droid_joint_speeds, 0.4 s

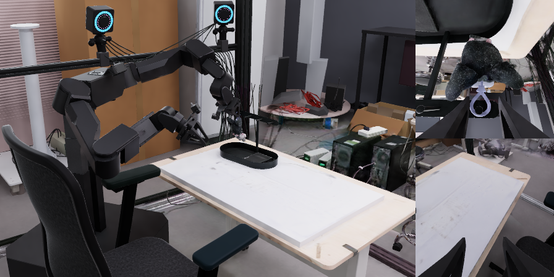R joints -63 34 68 -115 -39 -65 66, 527 -153 218, 86 6 -51, 7 -100 0, 45. L joints 108 -35 -120 80 57 -71 -75, 515 309 187, 29 55 -78, -89 46 -1, 35. Camera 1049 -1623 797, -31 89 -34, 95 33 0

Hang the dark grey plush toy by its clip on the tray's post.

[0.00, 0.00, 0.00, 0.00, 0.00, 0.00, 0.00, 0.54, 0.35, 0.16, -0.22, 0.16, 0.57, 0.11, -0.22, 0.64]
